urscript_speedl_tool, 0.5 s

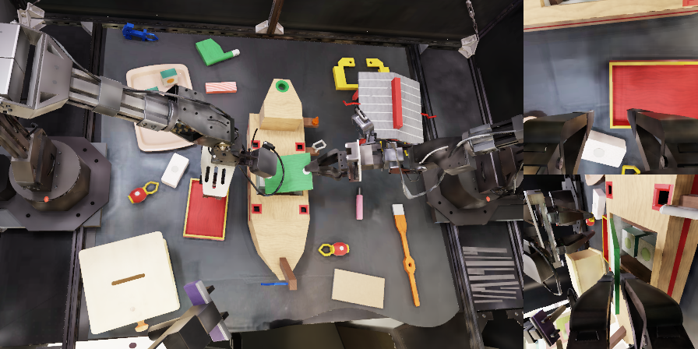R 238 749 276, -91 41 1, 41 91 1, 5. L 32 793 265, 0 100 0, -7 0 -100, 31. Camera 861, 17 93 32, 98 -18 0

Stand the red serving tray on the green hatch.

speedl(in_tool([0.004, 0.030, 0.028, 0.11, 0.03, 0.02]), a=5) # right
rq_move(255) # right
speedl(in_tool([0.000, 0.000, 0.000, 0.00, 0.00, 0.00]), a=5) # left
rq_move(111) # left
